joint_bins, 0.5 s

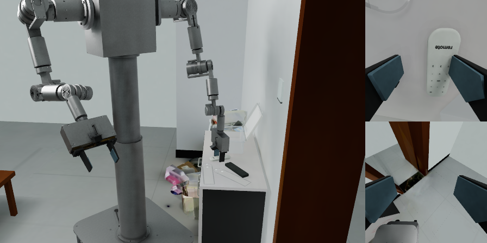R joints 111 -90 72 79 -10 -52 -158, 545 -388 380, 76 2 -65, 2 -100 -1, 82. L joints -97 -82 140 -25 -24 26 85, 258 443 28, -1 0 -100, -92 38 1, 66. Torso joints 416. Base. Camera 1402 -768 845, -73 60 -34, 64 77 0

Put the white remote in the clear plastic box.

128 128 128 128 128 128 128 255 139 140 129 98 143 137 112 252 128 128 128 128
